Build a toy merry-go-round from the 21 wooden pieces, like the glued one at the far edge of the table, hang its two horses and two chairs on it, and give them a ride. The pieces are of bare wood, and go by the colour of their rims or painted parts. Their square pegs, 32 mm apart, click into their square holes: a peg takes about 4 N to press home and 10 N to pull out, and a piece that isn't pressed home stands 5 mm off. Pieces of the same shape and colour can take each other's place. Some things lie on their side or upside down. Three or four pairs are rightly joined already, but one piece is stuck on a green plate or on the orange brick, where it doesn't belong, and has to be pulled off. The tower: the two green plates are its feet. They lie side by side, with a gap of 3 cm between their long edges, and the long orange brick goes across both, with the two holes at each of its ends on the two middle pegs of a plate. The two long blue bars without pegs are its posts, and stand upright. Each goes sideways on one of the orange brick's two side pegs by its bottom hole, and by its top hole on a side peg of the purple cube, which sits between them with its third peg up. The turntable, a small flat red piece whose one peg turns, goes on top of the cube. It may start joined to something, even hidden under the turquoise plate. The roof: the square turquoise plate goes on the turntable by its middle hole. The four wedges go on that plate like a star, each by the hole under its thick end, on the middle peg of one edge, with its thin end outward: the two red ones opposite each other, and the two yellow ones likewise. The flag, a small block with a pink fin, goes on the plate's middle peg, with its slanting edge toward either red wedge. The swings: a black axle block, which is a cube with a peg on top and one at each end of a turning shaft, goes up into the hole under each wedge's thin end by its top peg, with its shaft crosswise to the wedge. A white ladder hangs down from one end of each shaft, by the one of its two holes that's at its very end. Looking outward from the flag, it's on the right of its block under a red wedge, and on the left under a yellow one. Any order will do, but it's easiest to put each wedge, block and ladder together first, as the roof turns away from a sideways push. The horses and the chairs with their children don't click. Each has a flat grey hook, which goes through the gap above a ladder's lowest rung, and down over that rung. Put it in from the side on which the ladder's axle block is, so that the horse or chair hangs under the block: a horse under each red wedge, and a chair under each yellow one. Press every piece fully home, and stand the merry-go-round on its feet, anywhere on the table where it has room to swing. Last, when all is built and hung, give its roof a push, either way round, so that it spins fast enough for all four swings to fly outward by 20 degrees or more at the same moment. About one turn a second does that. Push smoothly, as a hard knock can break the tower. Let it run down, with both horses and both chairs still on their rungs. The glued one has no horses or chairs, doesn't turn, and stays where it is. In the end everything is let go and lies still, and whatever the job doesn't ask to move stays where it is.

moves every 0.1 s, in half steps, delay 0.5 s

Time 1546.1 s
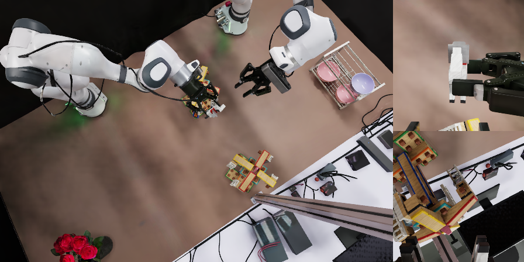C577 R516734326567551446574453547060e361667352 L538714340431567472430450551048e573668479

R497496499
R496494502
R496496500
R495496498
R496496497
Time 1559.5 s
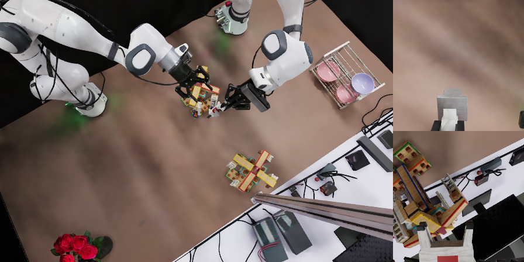C577 R505725339568553449573449545077e350665381 L522724327430566472431450553013e579676465

R479504524534536479500 L501588511463518507490
R477506525534538479500 L499590512463518507490
R478506522535538480500 L498590510462518508490
R478504522536538482500 L496590511462518510490
R479504521535538485500 L496586511462518510490
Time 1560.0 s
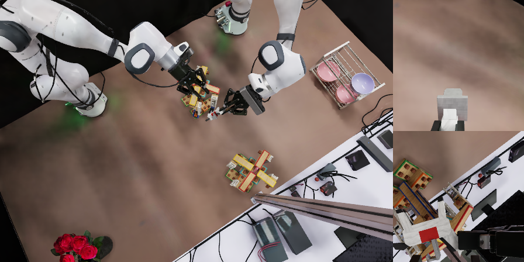C577 R504726342567556451573437527040e349665383 L522739327425559471441458569013e584678464

R480502523535540485500 L496584511462518510490
R483502524536540487500 L498582510462518510490
R487500524537540488500 L498578510461516511490
R490500525538538490500 L496576511462516510490
R493500526538538490500 L496572511462516510490
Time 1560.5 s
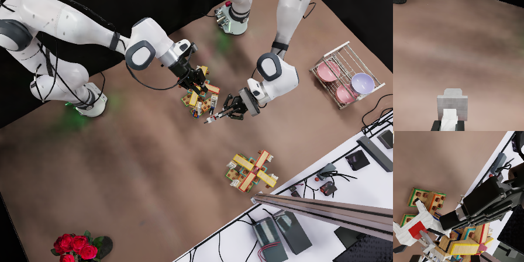C577 R503730347563562453568427494040e349665384 L522756328419550471453472584013e593685460

R495504530538538492500 L496568511464516509490
R496508531540538496500 L497564508463516507490
R499510534541538497500 L500562504465516506490
R502512535544538498500 L502560504465516506490
R506514535545538500500 L502552504469514504490
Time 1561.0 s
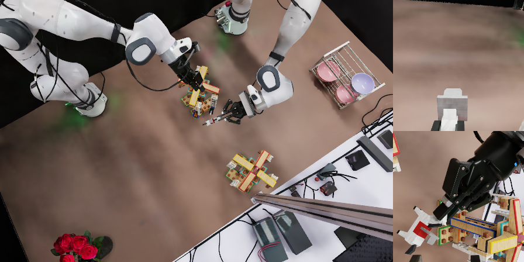C577 R500733350556570456558429460040e348665384 L522774330412540473466488593013e603698453

R505514533543540501500 L501542506473514504490
R507514532544540503500 L498528505478512504490
R506514530543540505500 L498516505481510503490
R506512530541540506500 L497504504487506500490
R506512530542542508500 L495494503490504498490
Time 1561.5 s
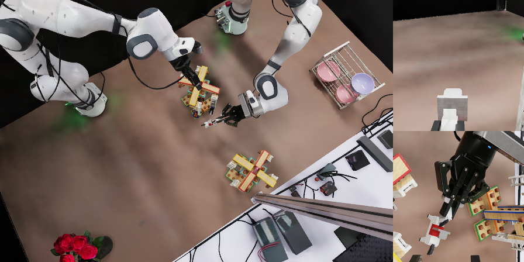C577 R497736355547579461543441432040e349665383 L522789331408531475476505597013e610712449

R507512532540542509500 L494490505492504497490
R507512532541544511500 L494488505492504497490
R509510531538544513500 L495488507492504497490
R509510527534544514500 L495488507494504496490
R512512528533542517500 L496488506
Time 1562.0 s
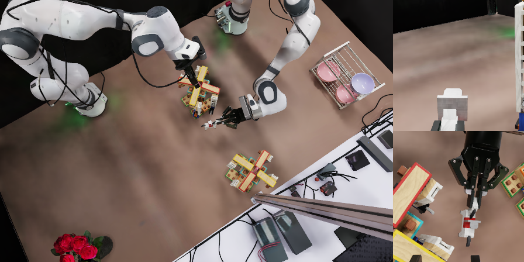C577 R496740360537588469526458413040e353665377 L522796331406526477480513597013e613721447

R513516530530542519500 L496488506
R513510518520530513500 L498490505
R516510514515528513500 L501494506
R513508509510526511500 L504498507
R511504508508528512500 L504500507
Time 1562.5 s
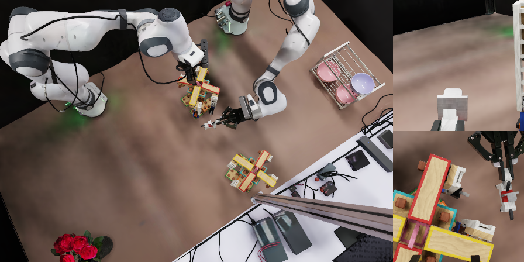C577 R493744367521597484500484401040e361666362 L522796331406526478481515597013e613722447

R512500505504520507500 L504500507
R513500504502520508500 L504502507
R511502504502520508500 L504502507
R512500501501518506500 L502502504
R513500500501516506500
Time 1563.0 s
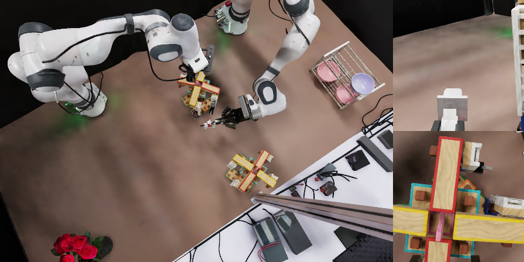C577 R493747372508600497482498402040e370671351 L521794331406526478482517597013e613721447

R513500498501514506500
R513498496499512503500
R515498495498508501500
R514496493497506499500
R512494492496504500500
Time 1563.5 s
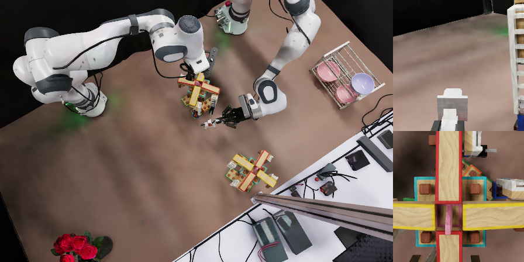C577 R492749375502600501471501404040e374673349 L522794332406526478482517597013e613721448

R512494492496504500500
R512494492495504498500
R512496492495504498500
R508498494
R504500496
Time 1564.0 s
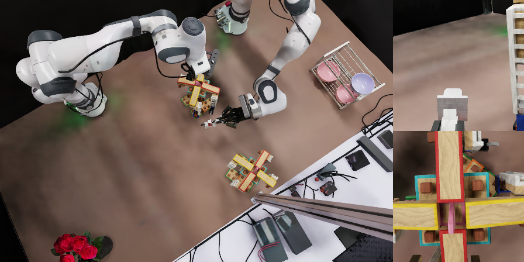C577 R493749376499600503468502405040e376674347 L522794332406526478482517597013e613720448

R503500496
hold
hold
hold
hold
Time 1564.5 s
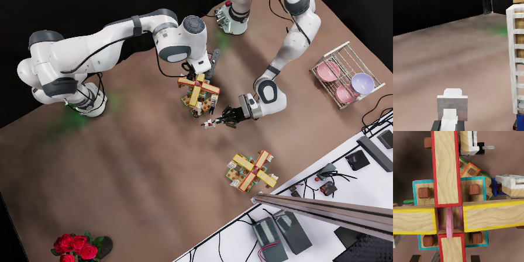C577 R494748375500600501466500406040e377675347 L522794332406526478482517597013e613720448

hold
R506510499500498500500
R513520498500496500500
R517538498500494500500
R522552500502492499500
R521560503504492498500
R520562504504492498500
R513548503503494496500
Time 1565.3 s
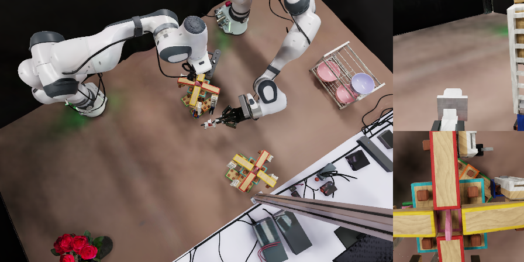C577 R494749374500600500466500406040e378676347 L522794332406527478482517597013e613720448

R508542503501494497500
R504536503
R503532501
R501526502
R501524502
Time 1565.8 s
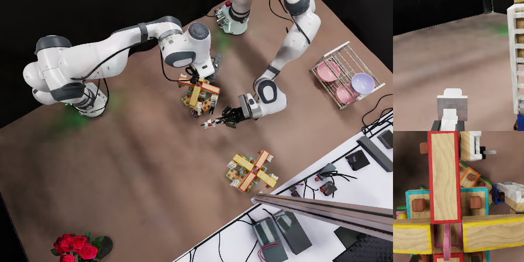C577 R497757374498600500468499405040e381678345 L522794332406527478482517597013e613720448

R502524499
R502522499
R503522501
R503522501
R503520501
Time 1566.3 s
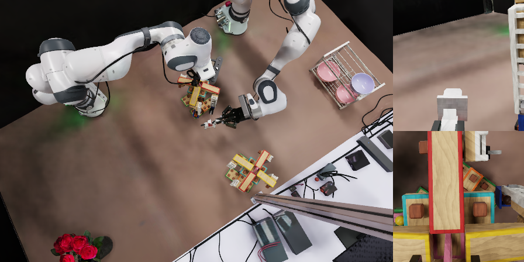C577 R497762374498600500469499405040e383680344 L522794332406527478482517597012e613720448

R503518501
R503514501
R501512502
R501510502
R501508502
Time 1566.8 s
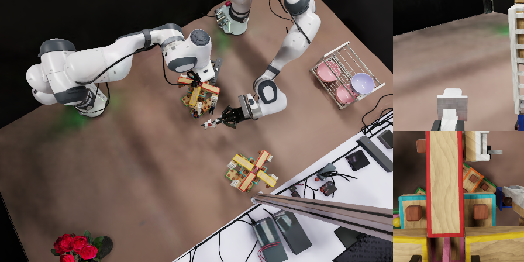C577 R497765374498600500470499405040e383680343 L522794332406527478482517597012e613720448

R500506500
R498504496
R497500495
R497498495
R497496495
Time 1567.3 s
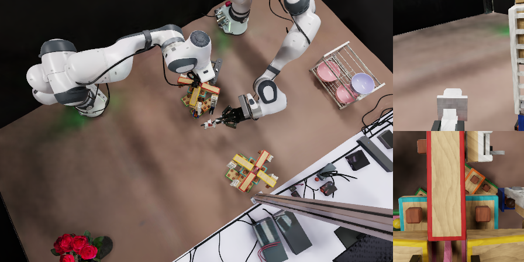C577 R497766374498600500470500405040e384681343 L522794332406527478482517597012e613720448

R496496496
R496496496
R496496496
R495496498
R495496498
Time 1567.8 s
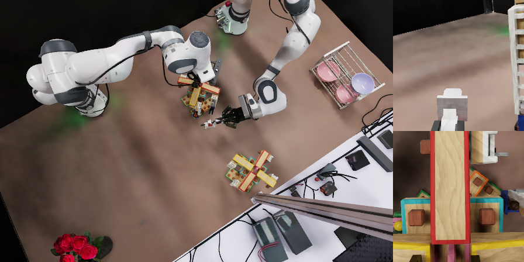C577 R498768375500600501470500405040e384680343 L522794332406527478482517597012e613720448

R496496500
R496496502
R498496501
hold
hold
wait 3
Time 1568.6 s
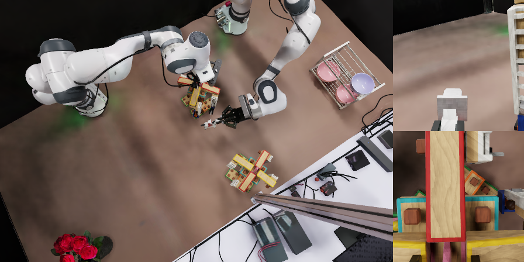C577 R497767374500600500470499405040e383680343 L522794332406527478482516597012e613720448

R502500504502500499460
R502500504502500499460
R499500503502500499460
R499500503503500501476
R499500503503500501493
R499500503501500502494
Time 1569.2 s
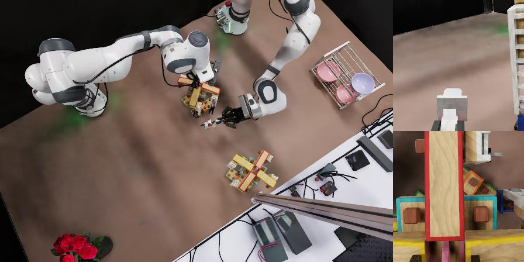C577 R497767374500600499470499405040e383680343 L522794332406527478482516597012e613720448

R499500503501500502494
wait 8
R499500503501496502494
R498500501501492502494
R500500500501480502494
R500500500501472502494
R500500500501462502494
R500500500501456502494
R500500500501452502494
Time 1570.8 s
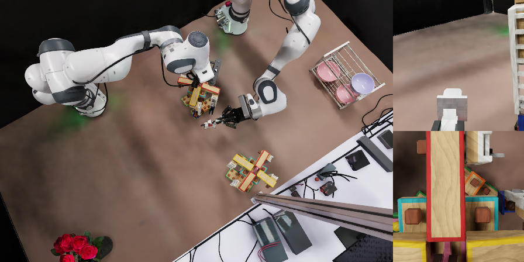C577 R497767374500600500471500404006e382680343 L522794332406527478482516597012e613721448

R502500499502450499494
R505500497502448499494
R507500496502446499494
R509500496501446497494
R511500495499446498494
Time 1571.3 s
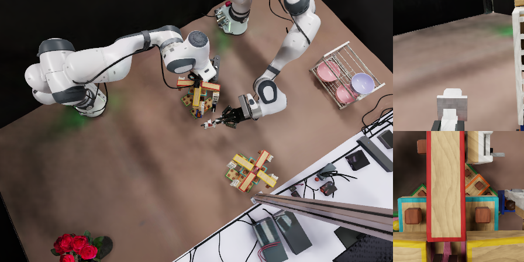C577 R497767374500600500491500400006e382680343 L522794332406527478482516597012e613721448

R511500495498446496494
R511500495498446496494
R511500495499446498494
R511500495501448497494
R511500495501448497494
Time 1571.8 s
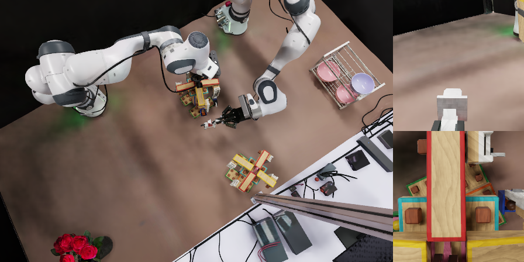C577 R496767374499600501520501402006e382680342 L522794332406527478482516597012e613721448

R513500494501448497494
R513500494501446497494
R513500494499446498494
R513500496499446498494
R513500494499446498494
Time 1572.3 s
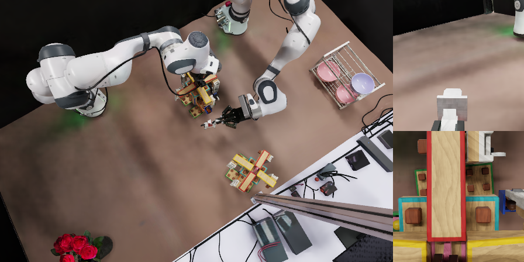C577 R496767374499600500552501414006e383681340 L522794332406527478482516597012e613721448

R513500494501448497494
R513500494501448497494
R513500494501448497494
R513500494501446497494
R513500496501446497494
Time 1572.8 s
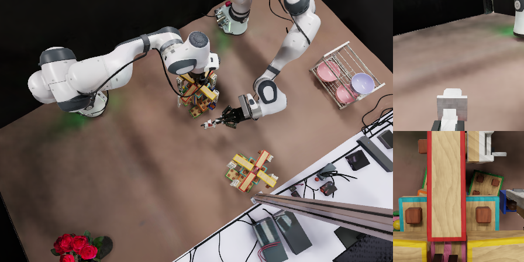C577 R496767374499600500577501436006e384683337 L522794332406527478482516597012e613721448

R513500496501446497494
R513500496501448497494
R513500496501448497494
R513500496501450497494
R513500496503452496494
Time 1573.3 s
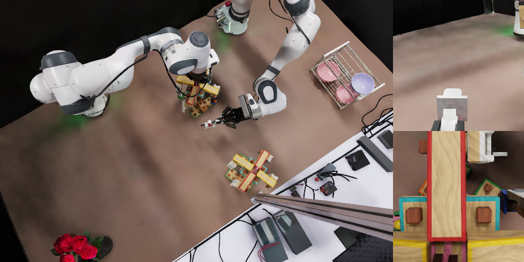C577 R496767374498600500595502469006e385685335 L522794332406527478482516597012e613721448

R513500496503460496494
R513500496502466495494
R512500496500476496494
R512500496500482496494
R512500496500488496494 L498510510
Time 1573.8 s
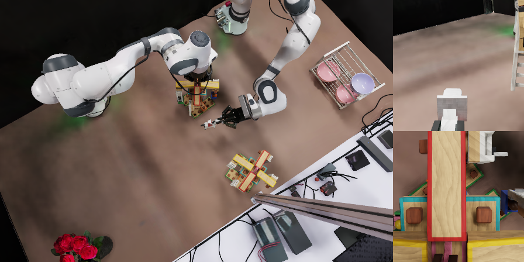C577 R497767374498600500600502501006e386687333 L522794332406527478482516597012e613721448

R512500496500492496494 L498518519500498500490
R512500496500496496494 L496534533
R512500496 L496548547498496501490
R512500496 L497552553497494499490
R512500496 L500550554497494499490
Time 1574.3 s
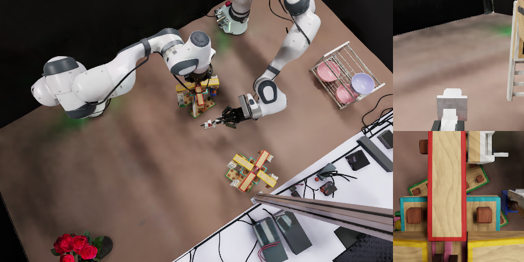C577 R497767374498600500598502519006e386688332 L522794332406527478482516597012e613721448

R511500495 L501544551499494498490
R512500496 L501536547499494498490
R510500497 L501532542499494498490
R509500500 L499530538496494497490
R509500500 L501522533
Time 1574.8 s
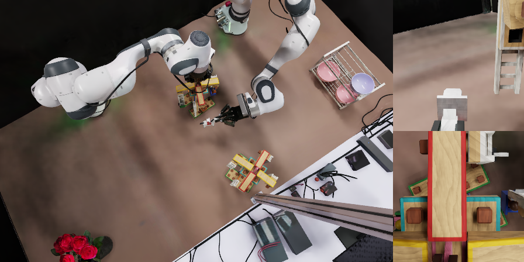C577 R497767374498600499598502522006e387688331 L520800336406526478481516597012e615722448

R509500500 L501518529
R507500501 L502514526
R507500501 L501512524
R506500499 L500512522
R506502499 L500514522
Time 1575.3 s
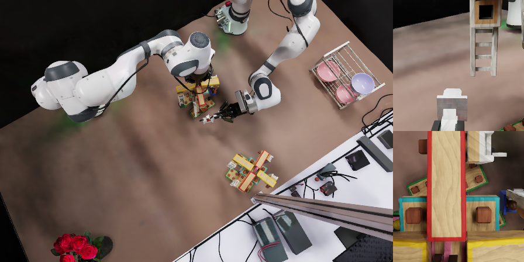C577 R497767373499600500598501522006e387690329 L520807343406526476480516597012e618724451

L500514522499494498490
L502512521
L503508519
L503504514
L504500512
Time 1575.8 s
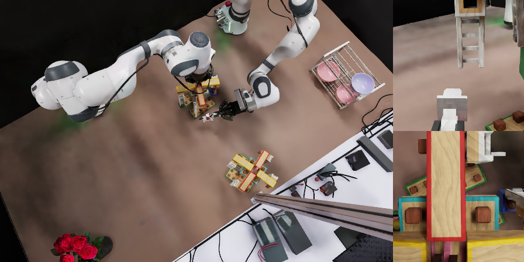C577 R498767373500600500598500521006e387690329 L520810346406526476479516597012e620726452

L503500510
L501498511
L499496507
L500496504
R496502500
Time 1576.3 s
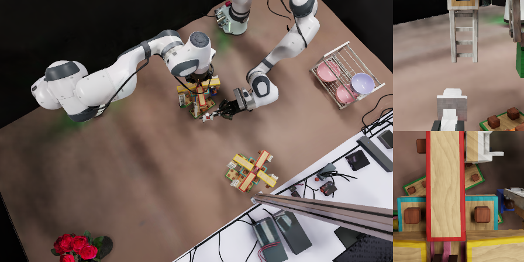C577 R499767373500600500598500521006e387690330 L520812347407526475478515596012e620726452

R496502500
R496502500
R496502500 L498502496
R496502500 L498502496
R496502500
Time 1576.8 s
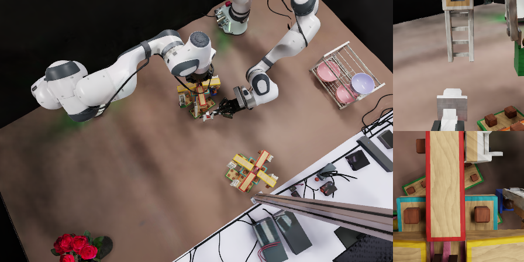C577 R499767373500600500598500521006e387690330 L520812349407526473477517596012e622726454

R496502500
R496502500
R496502500
R496502500
R496502500
R495502498
R495502498
R495502498
R495502498
R495502498
R495502498
R495502498
R495502498
R495502498
R495502498 L496492506501502502490
R495502498 L491482509504502503490
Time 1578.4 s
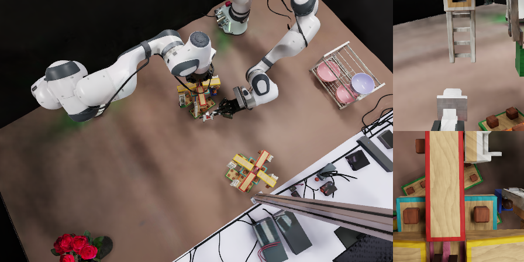C577 R499767373501600500598499521006e387690330 L520811349407526473477517596012e622726454

R495502498 L484474513504502504490
R495502498 L479466515507502505490
R495502498 L472466516507502505490
R495502498 L470470517509504504490
R495502498 L467478514508502503490
R495502498 L466484513508502503490
R495502498 L472490512507502501490
R495502498 L475492508506500499490
R495502498 L478494504506500499490
